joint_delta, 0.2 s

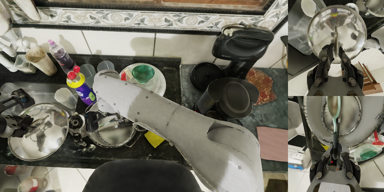R joints -127 103 145 -70 44 -48 70, 361 91 162, -4 0 -100, 94 34 -4, 14. L joints 61 50 -64 -114 -34 -37 -56, 298 418 211, 21 -14 -97, -57 -82 0, 13. Camera 186 -9 804, 40 2 -92, 4 -100 0

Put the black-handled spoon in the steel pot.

R428495469456385543375486 L500500500500500500500487
